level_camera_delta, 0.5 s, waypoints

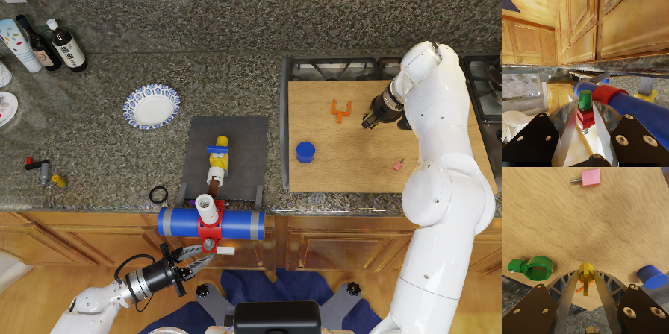R 277 904 633, -19 96 22, -77 0 -64, 22. L -176 983 296, 90 1 43, -43 2 90, 24. Camera 1031, -6 87 49, 100 7 0

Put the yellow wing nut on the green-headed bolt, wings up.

R499383426516530519478 L500500500500500500476
